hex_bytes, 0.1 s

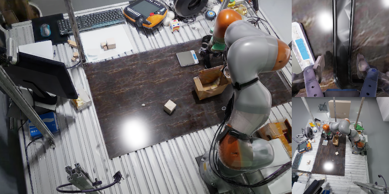R 489 1311 952, 0 99 13, 100 0 0, 58. Camera 1349, 6 89 44, 100 -7 0

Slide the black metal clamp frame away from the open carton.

80880581A800800800457
